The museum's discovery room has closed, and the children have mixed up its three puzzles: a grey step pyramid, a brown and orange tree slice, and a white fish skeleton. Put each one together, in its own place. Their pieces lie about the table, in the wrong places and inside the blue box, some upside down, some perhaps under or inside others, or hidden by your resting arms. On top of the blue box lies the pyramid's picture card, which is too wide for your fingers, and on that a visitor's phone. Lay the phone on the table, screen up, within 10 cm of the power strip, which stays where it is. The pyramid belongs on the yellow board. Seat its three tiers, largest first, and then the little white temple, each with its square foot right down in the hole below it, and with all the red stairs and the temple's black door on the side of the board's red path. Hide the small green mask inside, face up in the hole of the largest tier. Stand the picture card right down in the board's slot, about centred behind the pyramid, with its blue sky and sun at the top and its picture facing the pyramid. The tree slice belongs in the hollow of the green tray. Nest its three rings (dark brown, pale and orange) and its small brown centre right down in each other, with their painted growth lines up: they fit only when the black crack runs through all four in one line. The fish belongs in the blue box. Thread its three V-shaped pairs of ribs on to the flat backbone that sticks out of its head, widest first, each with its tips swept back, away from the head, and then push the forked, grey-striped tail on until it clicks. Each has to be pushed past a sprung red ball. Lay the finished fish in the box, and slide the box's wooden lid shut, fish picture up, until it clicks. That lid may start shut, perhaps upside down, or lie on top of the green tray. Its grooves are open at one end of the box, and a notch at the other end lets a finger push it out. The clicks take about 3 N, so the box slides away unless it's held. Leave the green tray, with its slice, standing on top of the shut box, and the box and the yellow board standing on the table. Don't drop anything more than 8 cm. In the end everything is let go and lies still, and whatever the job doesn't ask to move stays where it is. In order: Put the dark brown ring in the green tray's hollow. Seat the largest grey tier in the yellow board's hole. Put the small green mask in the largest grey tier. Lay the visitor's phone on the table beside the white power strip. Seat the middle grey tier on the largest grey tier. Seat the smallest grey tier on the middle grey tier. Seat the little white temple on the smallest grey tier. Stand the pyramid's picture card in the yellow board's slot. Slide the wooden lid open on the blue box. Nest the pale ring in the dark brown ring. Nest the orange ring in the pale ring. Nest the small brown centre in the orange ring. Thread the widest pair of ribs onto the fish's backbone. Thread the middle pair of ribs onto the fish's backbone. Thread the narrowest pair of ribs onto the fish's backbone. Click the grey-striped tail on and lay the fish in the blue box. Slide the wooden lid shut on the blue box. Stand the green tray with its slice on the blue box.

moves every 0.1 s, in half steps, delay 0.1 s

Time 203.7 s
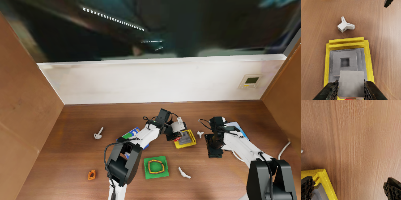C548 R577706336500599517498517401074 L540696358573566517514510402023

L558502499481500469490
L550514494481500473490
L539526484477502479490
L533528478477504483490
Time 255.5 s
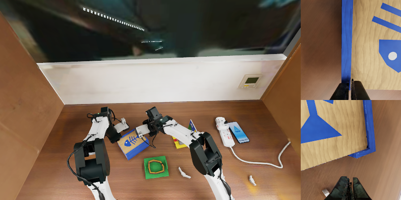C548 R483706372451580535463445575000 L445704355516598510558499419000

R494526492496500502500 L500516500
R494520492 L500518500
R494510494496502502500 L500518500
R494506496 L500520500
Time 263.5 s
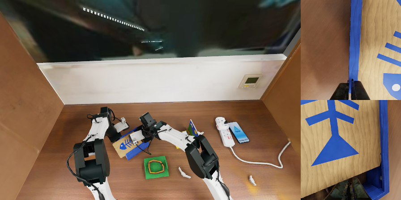C548 R473708363448580530459445573000 L444704357516598514559502419000

R473494477500492500500 L479442513
R463492470500490502500 L469434527506500502500
R456492464500488502500 L471448527508502502500
R456490462502488502500 L477462523506502502500
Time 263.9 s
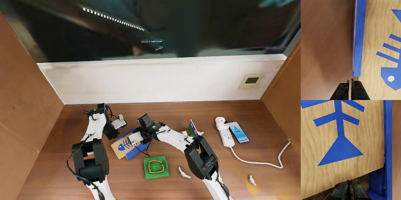C548 R471709360447580528457446572000 L441698357516598512560500420000

R456490462502488502500 L485478515502504502500
R458490462502488502500 L486484511500502500500
R460490464502488502500 L488488509
R462488464502490502500 L490488508
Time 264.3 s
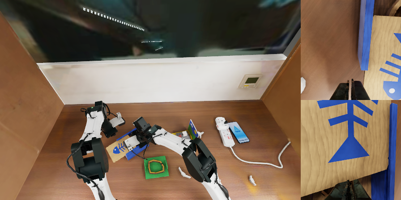C548 R466709355446580526453446570000 L439696358516598511559500420000

R471488475502492502500 L494484510
R475488477502492502500 L496484510
R477488481502494502500 L496484510
R479488483500494502500 L496486508
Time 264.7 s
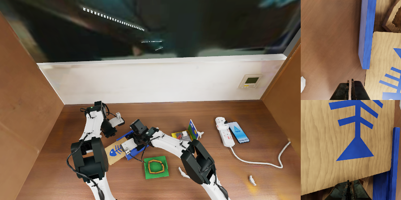C548 R462709350445580524450446568000 L438696359516598511560499420000

R477488481500494502500 L496488506
R477486481502494502500 L498492502
R477486485502494502500 L500496502
R479486485502494502500
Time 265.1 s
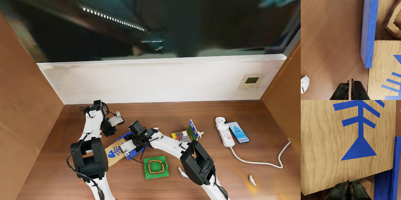C548 R460709348445580522449446567000 L438695359516598512559501419000

R479484487502494504500
R481488489
R483494489500496502500
R483494489
R483494489
R483494489
R483494489
R483494489
R483494489
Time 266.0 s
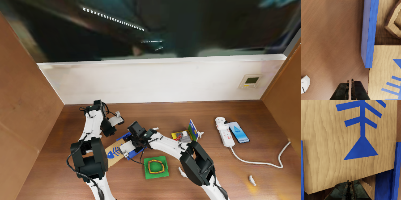C548 R459709347445580522448446567000 L438695359516598512559501419000

R486494493
R490494498
R494496500
hold
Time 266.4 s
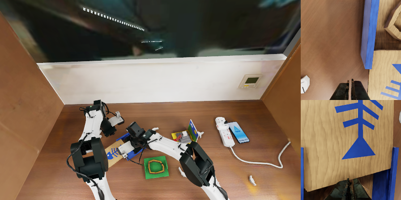C548 R458708346444580522448445566000 L438695359516598512559501419000

R498504498
R498504498
R498504498
R500506498
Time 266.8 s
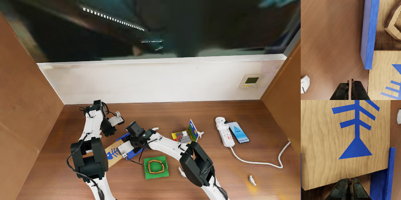C548 R457707346444580522448445565000 L438695359516598512559501419000

R500508498
R500508498
R500508498
R500508498
R500506498
R500506498
R500506498
R500506500
R500508500
R500506500
R502508500
R504478508504500504500
R509450518506500508500
R511444520508500510500
R527448521506500506500
R545456520504500502500
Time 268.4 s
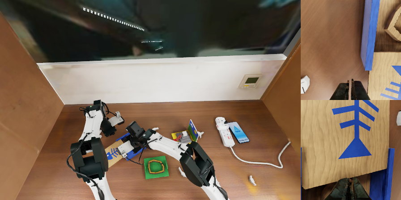C548 R457707345443579521448445566000 L438695359516598512559501419000

R565436523
R583422530506504502500
R570438533494514502540
R547462530480522503540
